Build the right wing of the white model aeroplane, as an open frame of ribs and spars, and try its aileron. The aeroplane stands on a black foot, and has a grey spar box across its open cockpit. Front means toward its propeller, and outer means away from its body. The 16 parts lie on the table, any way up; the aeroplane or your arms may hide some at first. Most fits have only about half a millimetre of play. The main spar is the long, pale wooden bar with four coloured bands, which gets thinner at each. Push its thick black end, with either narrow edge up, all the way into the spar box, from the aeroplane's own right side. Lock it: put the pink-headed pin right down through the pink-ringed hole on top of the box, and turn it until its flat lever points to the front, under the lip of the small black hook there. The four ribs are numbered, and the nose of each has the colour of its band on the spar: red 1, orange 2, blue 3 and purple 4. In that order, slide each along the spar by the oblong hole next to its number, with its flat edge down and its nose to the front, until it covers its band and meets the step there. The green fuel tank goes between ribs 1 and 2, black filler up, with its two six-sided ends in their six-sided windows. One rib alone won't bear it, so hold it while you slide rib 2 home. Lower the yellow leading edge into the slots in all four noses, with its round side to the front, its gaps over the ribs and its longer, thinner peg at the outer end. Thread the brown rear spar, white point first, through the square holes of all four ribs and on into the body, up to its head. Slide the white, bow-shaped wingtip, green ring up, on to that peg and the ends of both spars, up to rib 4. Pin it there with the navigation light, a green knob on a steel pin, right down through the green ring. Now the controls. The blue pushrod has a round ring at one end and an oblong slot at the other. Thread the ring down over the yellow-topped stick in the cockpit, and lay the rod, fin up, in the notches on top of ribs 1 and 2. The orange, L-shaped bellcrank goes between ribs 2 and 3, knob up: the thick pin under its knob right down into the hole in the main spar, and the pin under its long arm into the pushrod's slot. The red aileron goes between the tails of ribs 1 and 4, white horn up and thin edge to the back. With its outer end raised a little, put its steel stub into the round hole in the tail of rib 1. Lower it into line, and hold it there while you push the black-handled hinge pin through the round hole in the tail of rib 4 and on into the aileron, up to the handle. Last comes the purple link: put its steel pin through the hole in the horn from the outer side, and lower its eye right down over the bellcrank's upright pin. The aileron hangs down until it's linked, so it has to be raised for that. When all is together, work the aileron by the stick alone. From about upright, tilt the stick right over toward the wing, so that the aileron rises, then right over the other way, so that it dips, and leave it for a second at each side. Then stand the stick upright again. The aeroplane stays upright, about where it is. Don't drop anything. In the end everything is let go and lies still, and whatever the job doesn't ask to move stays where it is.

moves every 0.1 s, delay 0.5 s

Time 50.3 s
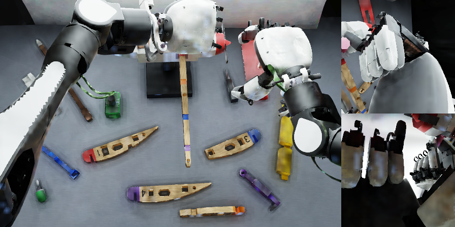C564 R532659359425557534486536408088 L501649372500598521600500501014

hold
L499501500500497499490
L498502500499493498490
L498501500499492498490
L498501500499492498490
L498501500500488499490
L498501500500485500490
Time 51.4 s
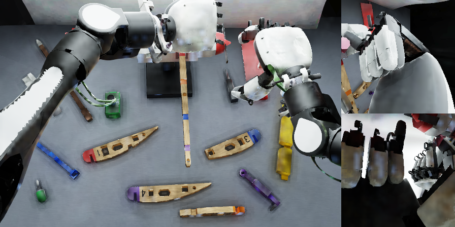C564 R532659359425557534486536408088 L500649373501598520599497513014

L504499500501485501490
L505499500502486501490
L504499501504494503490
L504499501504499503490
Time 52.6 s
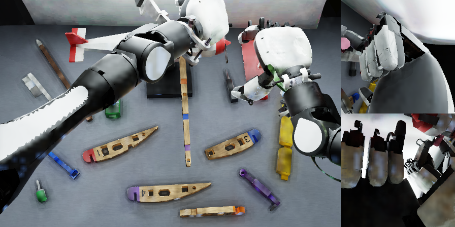C564 R532659359425557534486536408088 L500649372493598517584497554014

L503500500
L503500499
L504500499
L503501499500500499518
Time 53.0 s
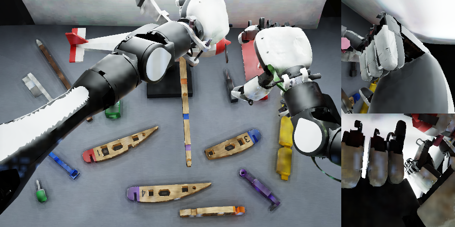C564 R532659359425557534486536408088 L500649372492598518584497554014

L502501499500500499518
L501501499500500499513
L500501499499500500507
L499502499498500500505
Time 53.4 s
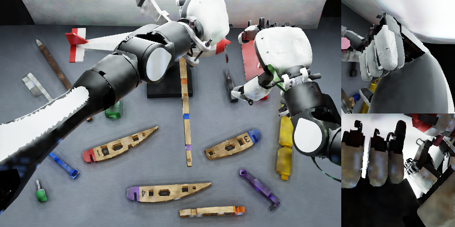C564 R532659359425557534486536408088 L500649373492598518584497554014

L498502499499500500505
L499501498
L499501499
L498501499
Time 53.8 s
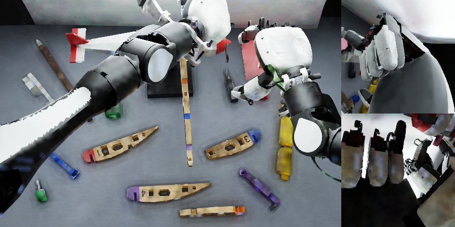C564 R532659359425557534486536408088 L501649373492598520584496554020

L498501499
hold
L498500500
L498500501
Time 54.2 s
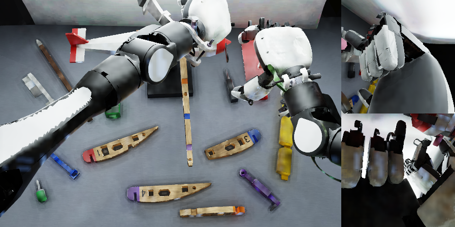C564 R532659359425557534486536408088 L501649373493598520584495554021

L498500501
L498500501
L498499502
L498499501
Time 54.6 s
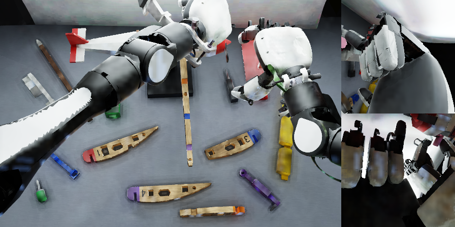C564 R532659359425557534486536408088 L501649372493598519584496553021

L496499502500506500500
L493499503500512500500
L497501500496515496500
L498501500497518496500
L501501499496519495500
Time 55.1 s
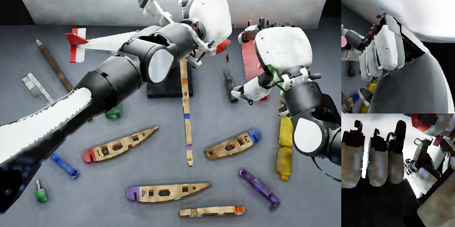C564 R532659359425557534486536408088 L501649372493598519584496553022

L502502497496517496500
L500499500499517499500
L502499500499517499500
L502499501500516499500
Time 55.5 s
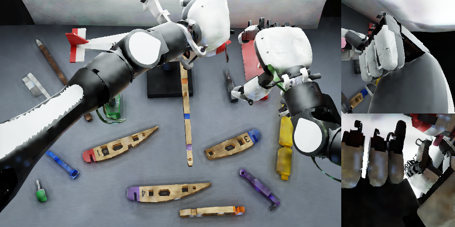C564 R532659359425557534486536408088 L501649373492597523592499539022

L503498501500516499500
L504498500500510499500
L505500500500503500500
L503500501
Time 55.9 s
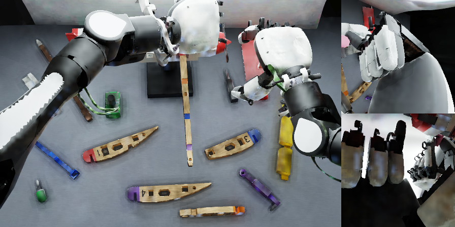C564 R532659359425557534486536408088 L501649372500598520599497515022

L502499501
L502499501
L502499500
hold
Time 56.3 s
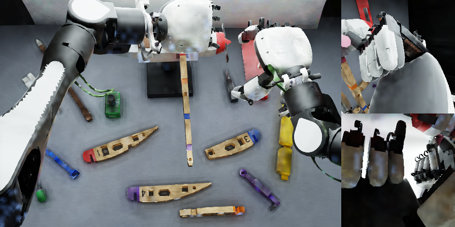C564 R532659359425557534486536408088 L500649372505598520600496498022

hold
hold
hold
L499500501500500500476
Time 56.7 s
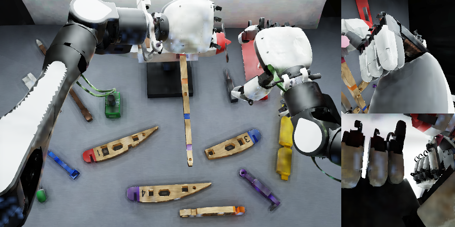C564 R532659359425557534486536408088 L501649372504598520600496498022

L499500500500500500476
L501500499499501500488
L500500500500500500490
L501500500500500500490
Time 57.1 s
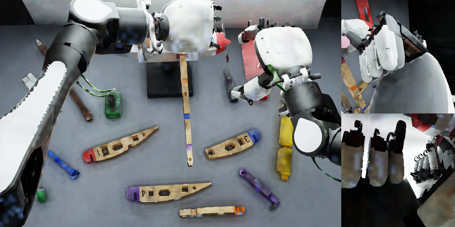C564 R532659359425557534486536408088 L501649372504598520600496498022

L500500500500500500490
hold
L499501500500496499490
L499502499500493499490
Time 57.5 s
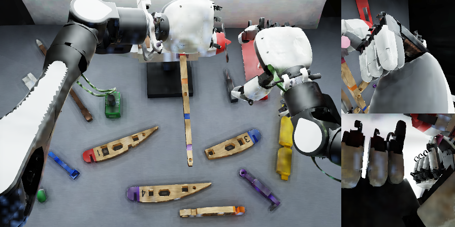C564 R532659359425557534486536408088 L501649372504598520600496498015

L499501500500491500490
L498500500500490500490
L499500501501487500490
L499500501501484500490
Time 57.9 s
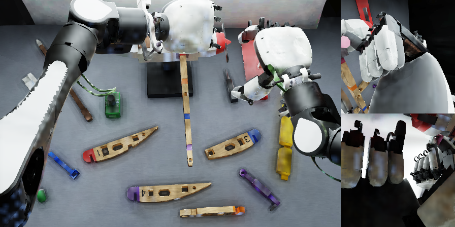C564 R532659359425557534486536408088 L501649372504598519600496499015

L499499501501482500490
L500498501502482501490
L502498500502482501490
L504498500502482500490
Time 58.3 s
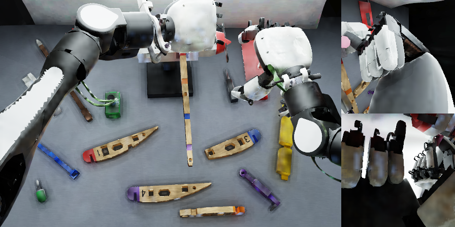C564 R532659359425557534486536408088 L501649372503598519599495512015

L504498500502490500490
L504498501502498501490
L504500500
L504500500
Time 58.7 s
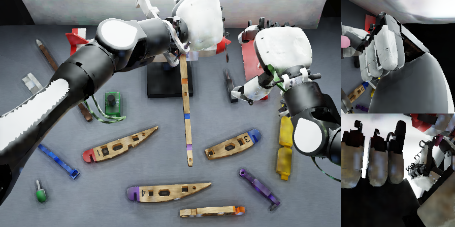C564 R532659359425557534486536408088 L501649372499598519595495532015

L504500499
L504500499
L504500500
L503500500
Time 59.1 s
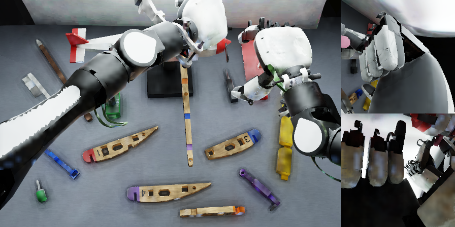C564 R532659359425557534486536408088 L500649372496598519588495547015

L503500499
L503500499
L503501499
L503501499
L503500499
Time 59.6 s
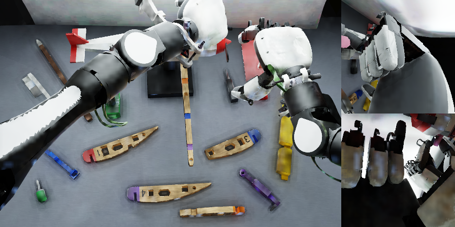C564 R532659359425557534486536408088 L501649372496598519588495547015

L501500499
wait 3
L499501500500500500517
L498501500500500500517
L498500500500500500513
L497500500500500500507
L496500500500500500505
L496500500499499500505
L496500501
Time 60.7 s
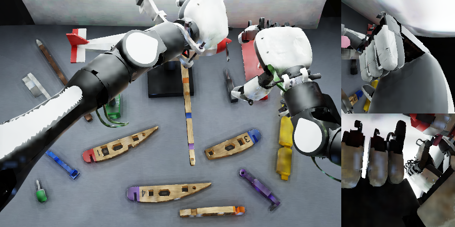C564 R532659359425557534486536408088 L501649373495598520588495547016

L495499501
L496500501
L496500501
L496500501
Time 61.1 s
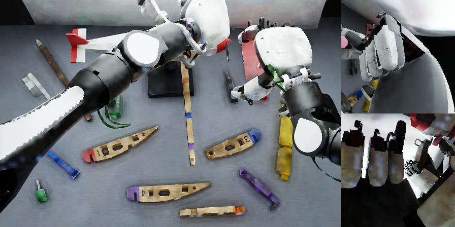C564 R532659359425557534486536408088 L502649373495598520588495547021

L497500501
hold
L500496500
L503491499
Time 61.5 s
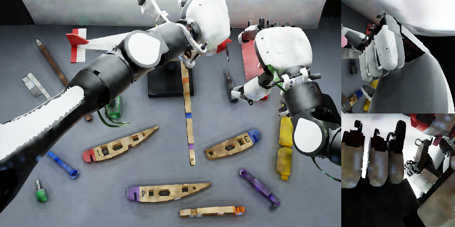C564 R532659359425557534486536408088 L502649373495598520588495546021

L506486499
L508481499
L506481497503501500500
L503483495504500499500
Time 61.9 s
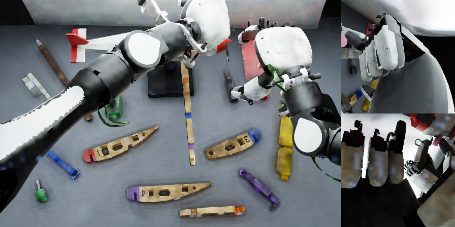C564 R532659359425557534486536408088 L502649372495598519588495547021

L488495484504495492500
L474503475505491487500
L457514464503482484500
L447520458499474483500
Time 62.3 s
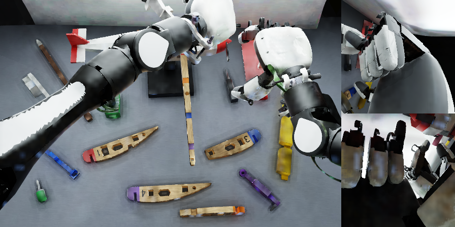C564 R532659359425557534486536408088 L504645371496598517588495547021

L447523454495468485500
L449523455495467491500
L457524456492466495500
L463525458491467500500
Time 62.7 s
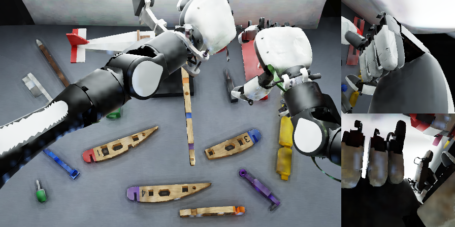C564 R532659359425557534486536408088 L502643363508597524583481553021

L469525461490468504500
L471525464489468507500
L477526467489469510500
L481525469489471512500
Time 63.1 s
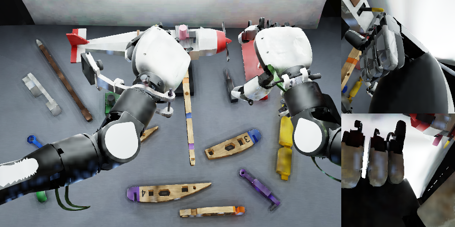C564 R532659359425557534486536408088 L482653347514596523549473583021

L486521476490476511500
L491517481492480511500
L494512487495484509500
L497510490496487507500
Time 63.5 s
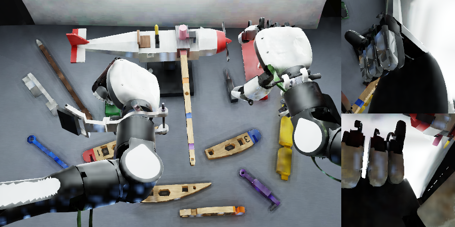C564 R532659359425557534486536408088 L468662332499599513508487599021

L498508493497491505500
L498506494497493504500
L500503496498496503500
L501501498
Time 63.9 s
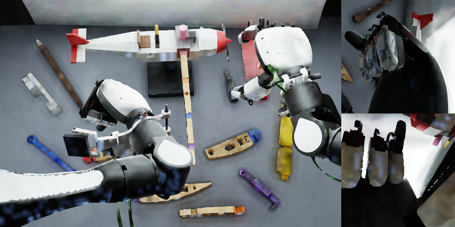C564 R532659359425557534486536408088 L461669324483598498477498597021

hold
hold
hold
hold
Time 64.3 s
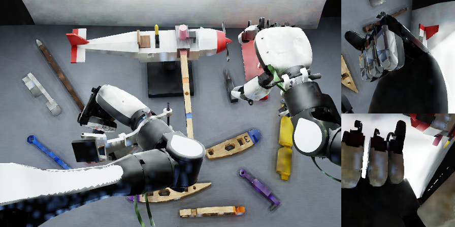C564 R532659359425557534486536408088 L459672321477597492465500594021

hold
hold
L499508499500501500522
L499515499500501500522
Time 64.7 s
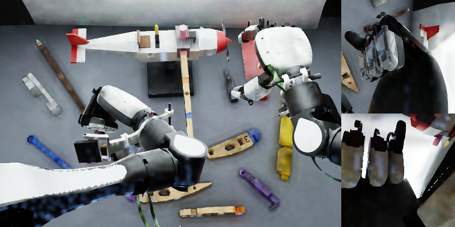C564 R532659359425557534486536408088 L460672321477597491465500594021

L498519498500500500517
L499518498500500500511
L499515499500501500508
L500511500500501500506
L500508500500500500505
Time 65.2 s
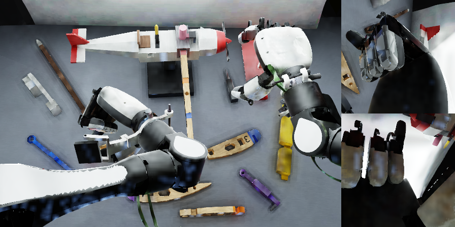C564 R532659359425557534486536408088 L459672321476597491465500594026

L500506500
L500504500
L500504500
L500504500
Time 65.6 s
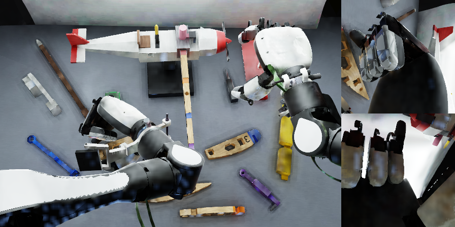C564 R532659359425557534486536408088 L458680320476597491465500594039

L500504500
L500503501
L500503501
L500503501
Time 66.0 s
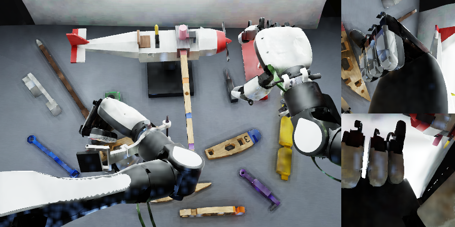C564 R532659359425557534486536408088 L458681320475596491464500593040

L500503501
L500503501
L500503501
L500503501
L500503500
L500503501
L500505501500501499472
L500507500500501499472
L500506501500500499482
L500505503500500498489
L500505503500501498489
L500505503501501498489
L499505503
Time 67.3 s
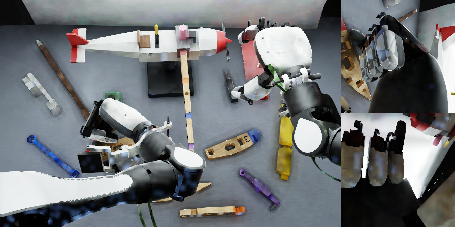C564 R532659359425557534486536408088 L458681319474596490464500593036

L499505503
L500505503
L500505503
L499505503
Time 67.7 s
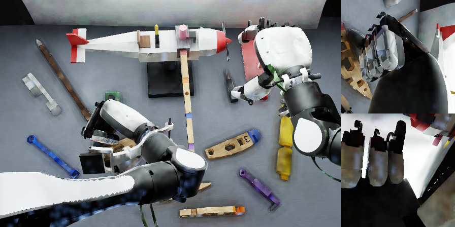C564 R532659359425557534486536408088 L459681319474596490464500593030

L499505503
L500505503
L500505503
L499506502
L500506502
L500505503
R498496497495502499460 L500493503
R496492495490503499460 L500480502500501497490
R490485490485500501460 L500471502500500497490
R489482486482498501462 L498465502501498499490
R488479483480494503475 L501470501501489492490
R487478482480490504488 L504477499501481485490
R487477482484486507500 L507477499500475480490
R486477483488485510500 L508476498499473478490
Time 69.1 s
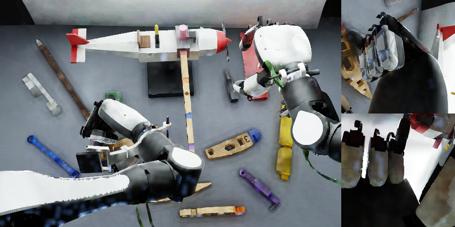C564 R532658358429563530484528405057 L459679319477597489465502594030

R489480483494483511500 L508475498499472477490
R489481484498484513500 L506476497499472478490
R490482482504484512500 L507476496499473477490
R489483481507486513500 L508477495499474477490
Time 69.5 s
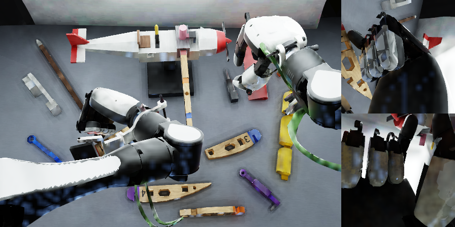C564 R528653352429570508493505400025 L461672319490599488455506589030

R490485480511491513500 L508477495498473476490
R486482479511497518500 L507477495498473476490
R484479477514503518500 L507478495498474476490
R485478477514508518500 L506478495498474476490
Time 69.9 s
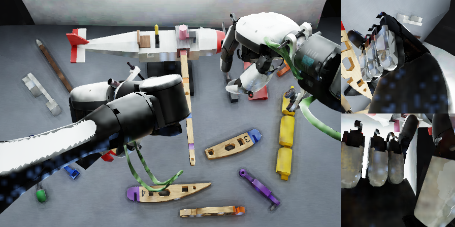C564 R521645343421559481521496402025 L468664317532594492429530564030

R487479477511515515500 L506479494499474476490
R488481476506519511500 L506479494499474476490
R485483474499521507500 L506480492498475476490
R482484474496521504500 L506480492498475476490
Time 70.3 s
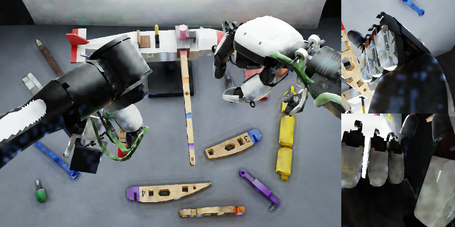C564 R518641337418553477534512407025 L474656316562578510425556535030

R480484474491519500500 L507481492499475476490
R479485475489518497500 L507481491499475476490
R476485473485513492500 L508481491499475476490
R476487473482510486500 L509481491500475475490
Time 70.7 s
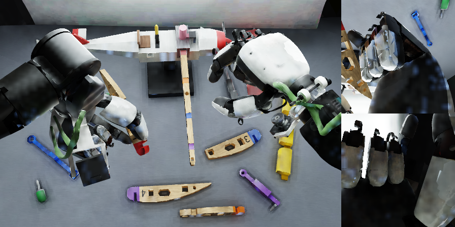C564 R514635330410544502513530405025 L479649315576553537441580508030

R476487478482505486500 L508483491500479478490
R477489482483502485500 L507484491500482482490
R481492488486500487500 L506487493501486486490
R484493492490500490500 L507490493501490489490
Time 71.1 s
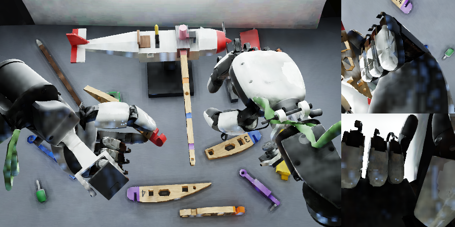C564 R511631323418553522487520403025 L485642314571527565473596490030

R488496493493499493500 L505493494500493492490
R491497494494499494500 L504494494500496494490
R494498497496500497500 L502496495500498497490
R496498499 L501498496
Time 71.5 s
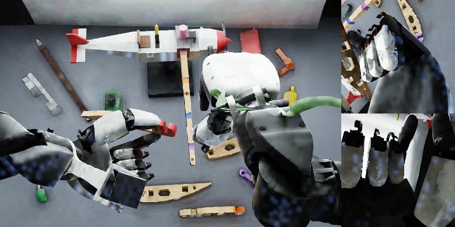C564 R506627315435575512482500402025 L488636313552509585505599486030

L501499497
L501499497
L501499497
L501499498
